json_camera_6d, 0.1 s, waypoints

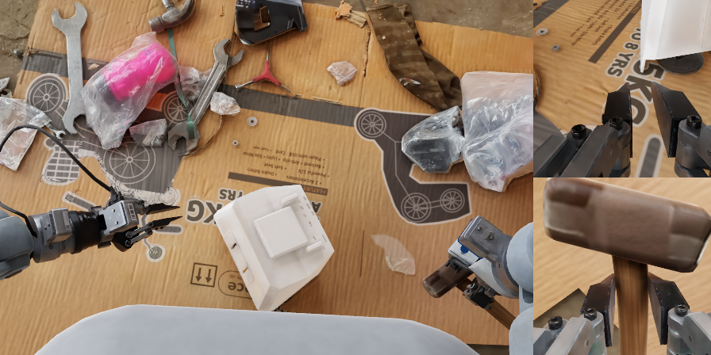R 342 187 1108, -3 30 95, 63 -74 25, 24. L -159 62 1151, 81 -14 56, 30 93 -20, 16. Camera 1211, 0 -27 -96
{"right": {"position": [0.342, 0.187, 1.108], "rotation": [-0.777, -0.606, 0.167, 0.629, -0.738, 0.247], "gripper": 0.024}, "left": {"position": [-0.159, 0.062, 1.151], "rotation": [0.499, -0.331, -0.801, 0.296, 0.934, -0.202], "gripper": 0.016}}

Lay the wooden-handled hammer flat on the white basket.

{"right": {"position": [0.311, 0.167, 1.082], "rotation": [-0.924, -0.370, 0.093, 0.381, -0.883, 0.273], "gripper": 0.000}, "left": {"position": [-0.157, 0.057, 1.139], "rotation": [0.482, -0.328, -0.813, 0.295, 0.934, -0.202], "gripper": 0.016}}
